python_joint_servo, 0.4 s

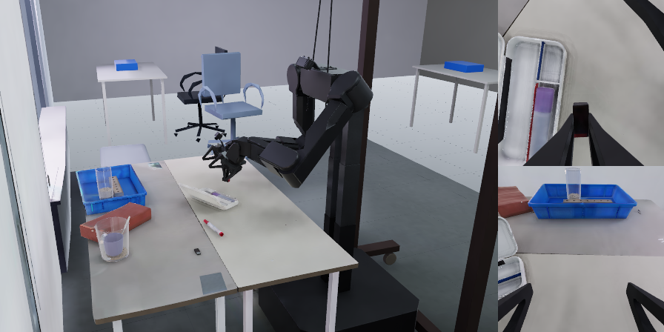R joints 4 5 -1 -106 -4 1 32, 444 -227 96, 93 1 -36, 2 -100 2, 99. L joints 48 -15 -79 94 50 22 -68, 407 -61 77, 25 -33 -91, -80 -60 1, 14. Camera 936 1691 797, -32 -88 -34, -94 34 0
right.servo_j([0.078, 0.096, -0.020, -1.845, -0.077, 0.010, 0.563])
right.gripper.move(0.099)
left.servo_j([0.846, -0.254, -1.372, 1.647, 0.866, 0.381, -1.179])
left.gripper.move(0.014)

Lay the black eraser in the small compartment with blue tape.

left.servo_j([0.939, -0.197, -1.349, 1.441, 0.954, 0.159, -1.130])
left.gripper.move(0.000)
